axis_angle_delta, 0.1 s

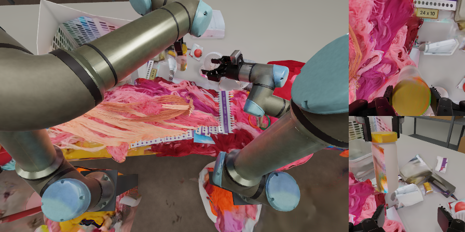R 535 -175 220, 54 67 -51, 77 -64 -2, 75. L 578 -42 292, -12 -14 -98, 99 -13 -10, 53. Camera 76 17 856, 32 -4 -95, -3 -100 3

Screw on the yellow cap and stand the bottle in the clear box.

right position: 0.3 -3.5 2.2; rotation: -0.24 0.96 0.17 9.3; gripper: 7.5
left position: -0.2 7.5 1.4; rotation: 0.76 -0.65 0.00 8.9; gripper: 1.3
